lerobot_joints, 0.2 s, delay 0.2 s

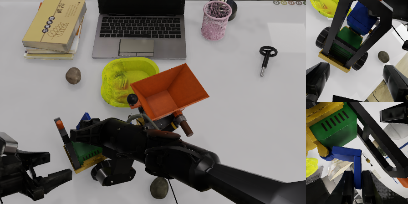R joints 46 100 -65 -51 -8 -87, 333 89 160, 53 69 -50, -39 72 58, 9. L joints 11 84 -28 -83 59 99, 261 165 117, 47 -73 -49, -60 -67 43, 75. Camera 6 -37 726, 56 -1 -83, -1 -100 0
{"right_j1.pos": 45.7, "right_j2.pos": 100.3, "right_j3.pos": -65.2, "right_j4.pos": -51.3, "right_j5.pos": -8.3, "right_j6.pos": -86.6, "right_grip.pos": 10, "left_j1.pos": 10.9, "left_j2.pos": 84.4, "left_j3.pos": -27.5, "left_j4.pos": -83.0, "left_j5.pos": 59.2, "left_j6.pos": 99.4, "left_grip.pos": 84}

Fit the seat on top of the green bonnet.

{"right_j1.pos": 52.0, "right_j2.pos": 102.3, "right_j3.pos": -70.6, "right_j4.pos": -56.5, "right_j5.pos": 7.4, "right_j6.pos": -89.7, "right_grip.pos": 0, "left_j1.pos": 10.9, "left_j2.pos": 84.4, "left_j3.pos": -27.5, "left_j4.pos": -83.0, "left_j5.pos": 59.2, "left_j6.pos": 99.4, "left_grip.pos": 84}
